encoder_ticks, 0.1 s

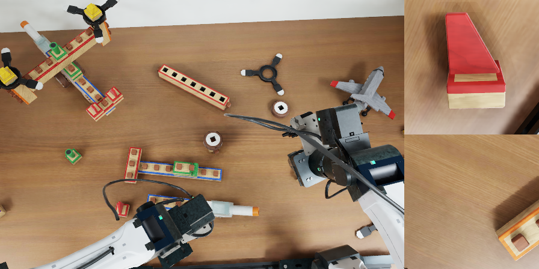R joints 10 63 57 -62 -3 -10, 235 -199 193, 34 12 -93, 37 -93 2, 55. L joints -60 71 38 -59 0 2, 80 102 80, -2 2 -100, -88 -47 1, 54. Camera 30 27 893, 36 -1 -93, -5 -100 -1
2164,2765,2693,1339,2019,1930,55,1360,2852,2484,1375,2044,2075,54

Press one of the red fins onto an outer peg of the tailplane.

2164,2765,2693,1339,2019,1930,56,1367,2884,2426,1440,2042,2076,55
